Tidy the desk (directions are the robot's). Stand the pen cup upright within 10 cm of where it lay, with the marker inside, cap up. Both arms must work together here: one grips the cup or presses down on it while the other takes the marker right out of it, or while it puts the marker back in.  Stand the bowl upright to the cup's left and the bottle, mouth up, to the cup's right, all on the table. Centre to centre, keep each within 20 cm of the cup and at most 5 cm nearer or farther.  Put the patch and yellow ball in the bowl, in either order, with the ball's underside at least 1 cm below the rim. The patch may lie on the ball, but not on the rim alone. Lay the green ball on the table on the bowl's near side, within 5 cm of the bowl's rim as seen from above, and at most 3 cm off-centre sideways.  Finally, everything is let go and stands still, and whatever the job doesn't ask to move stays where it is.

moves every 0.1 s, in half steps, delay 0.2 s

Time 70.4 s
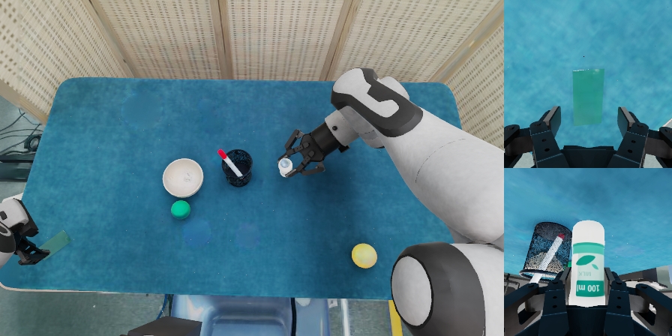C569 R522692322425555464547508412034e567588246 L354704271500600500565500424062e419558225

R486530508482500505490
R487520505488498502490
R487514500489498501490
R488510499489496501490
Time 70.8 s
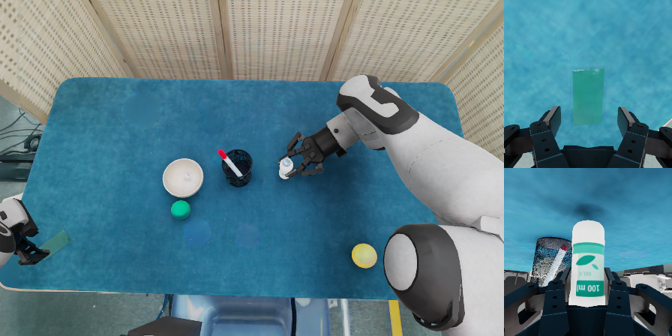C569 R522699324421549463545505411034e570598251 L354704271500600500565500424062e419558225

R489512497488496499490
R489516497488496499490
R490520494490496499490
R489516492490496499490
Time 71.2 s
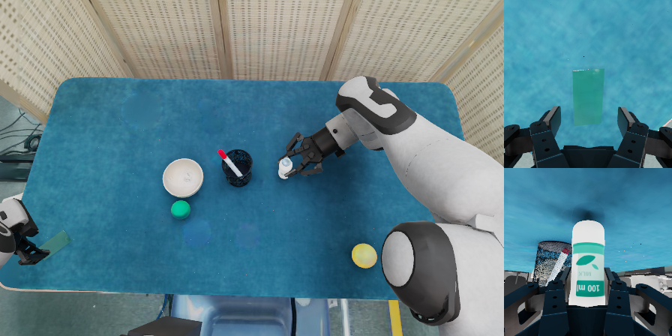C569 R522701325421548463545505411034e570599252 L354704271500600500565500424062e419558225

R489512492490496499490
R490506494490496499490
R490504494492496498490
R490504494492496498490
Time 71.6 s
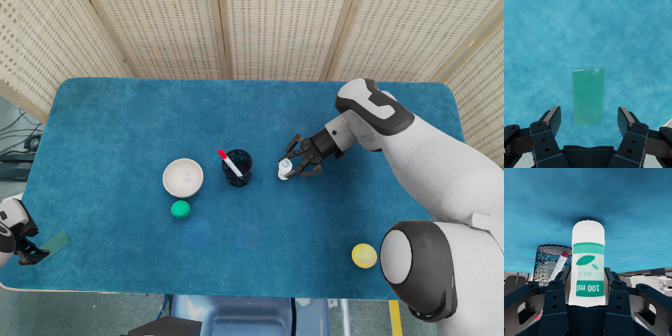C569 R522702325421548462545504411034e570601252 L354704271500600500565500424062e419558225

R490504494492496498490
R490504494492496498524
R493504495495496498524
R498504496496496497524
R504504498499498498516
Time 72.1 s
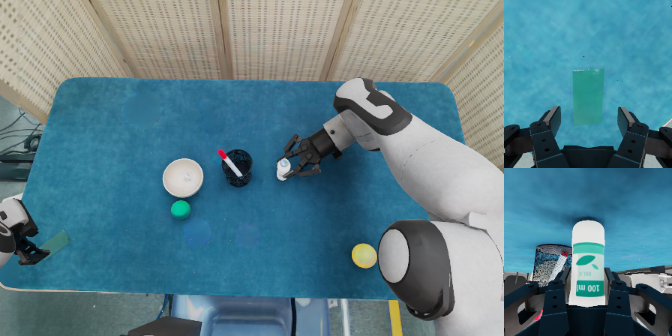C569 R520702324421546460545502411042e570602253 L354704271500600500565500424062e419558225

R506504499499498498508
R505502497
R504502498
hold
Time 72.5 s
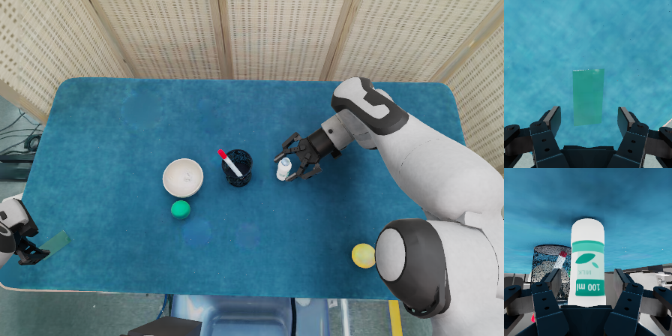C569 R520702324422547459547500412058e569603253 L354704271500600500565500424062e419558225

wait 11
R521488509
R541476521
R562458526503500494500 L498516501
R573446526507502487500 L497530504500504500500
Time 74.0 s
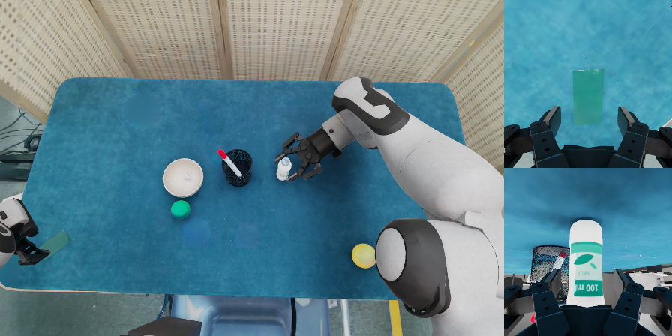C569 R522702324422547459547500412058e570603253 L354704271500600500565500424062e419558225

R568446520508502485500 L497540504
R562446489511500478527 L494548501
R557448462514500472527 L490552499
R557450437516500466524 L487554498
